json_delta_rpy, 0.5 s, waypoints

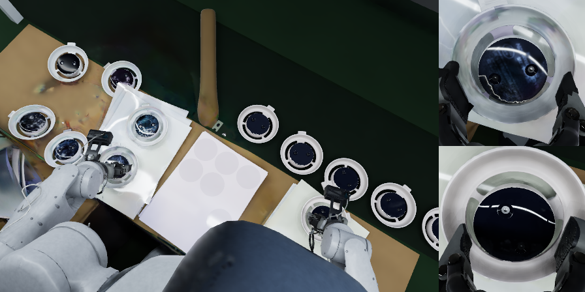R 411 -189 36, 37 10 -93, 26 -97 0, 98. L 193 479 64, 37 17 -91, 42 -91 0, 96. Camera 163 51 1064, 26 16 -95, 53 -85 0

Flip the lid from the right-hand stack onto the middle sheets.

{"right": {"position": {"x": 0.5, "y": 0.3, "z": -2.4}, "grip": 0.80}, "left": {"position": {"x": 1.1, "y": 0.1, "z": 23.2}, "rotation": {"roll": 0.0, "pitch": -0.1, "yaw": 0.0}}}
